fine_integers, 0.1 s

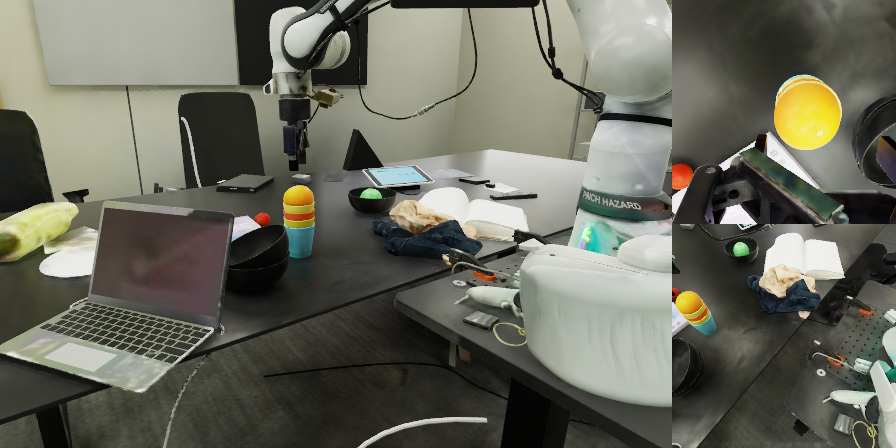R 596 287 230, -1 -3 -100, -76 65 -1, 88. Camera -333 775 418, 80 -51 -30, -54 -84 0
59639,28664,22954,13128,-28300,302,8820

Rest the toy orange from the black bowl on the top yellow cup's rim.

59127,28393,23184,13267,-28201,110,8880
